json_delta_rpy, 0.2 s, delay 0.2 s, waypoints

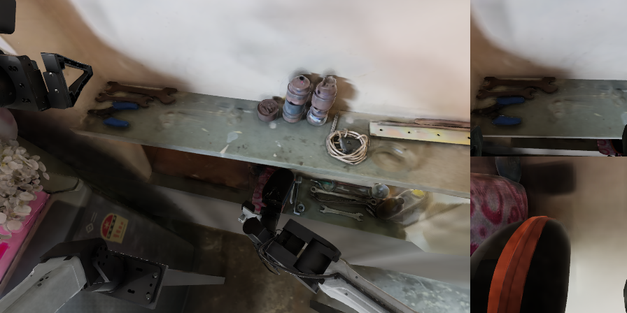R 332 30 118, 95 3 -30, 30 -6 95, 98. L 268 359 766, 83 3 -56, 3 -100 -1, 98. Camera 57 -1 1013, 41 20 -89, 23 -97 -11

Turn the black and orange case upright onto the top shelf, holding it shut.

{"right": {"position": {"x": 11.1, "y": -3.5, "z": -2.0}, "rotation": {"roll": 2.8, "pitch": 1.4, "yaw": -0.8}, "grip": 0.63}, "left": {"position": {"x": 0.0, "y": 0.0, "z": 0.1}}}
